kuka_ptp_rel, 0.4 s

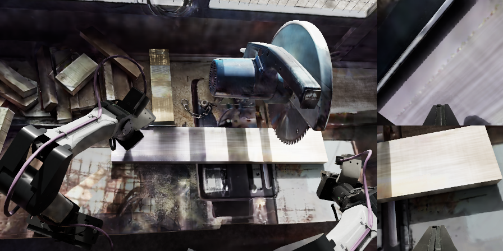R joints -44 93 67 -38 -36 -44, 336 -421 175, 66 17 -73, 18 -98 -6, 0. L joints -15 92 51 -38 -2 14, 291 161 62, 19 -2 -98, -47 -88 -8, 0. Camera -10 -6 968, 41 0 -91, 30 -95 13

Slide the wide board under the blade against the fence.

R: PTP_REL {A1 -0.04, A2 0.42, A3 0.24, A4 -0.04, A5 -0.03, A6 -0.05}
L: PTP_REL {A1 0.20, A2 0.45, A3 0.17, A4 0.10, A5 -0.18, A6 0.91}
